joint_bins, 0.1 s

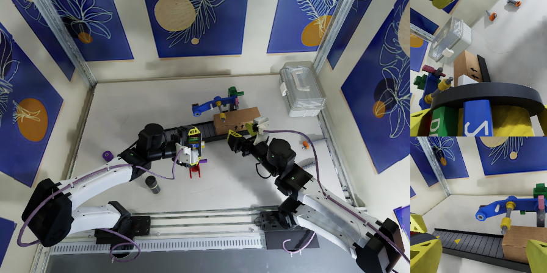R joints 38 37 22 12 6 16, 252 -131 261, 84 53 -9, 50 -83 -26, 70. L joints -40 68 35 8 26 61, 233 15 201, 34 -86 -37, -71 2 -70, 83. Camera -196 -23 941, 53 1 -85, -3 -100 -3

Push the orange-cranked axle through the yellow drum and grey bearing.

129 129 130 120 142 135 190 128 128 128 128 128 128 199
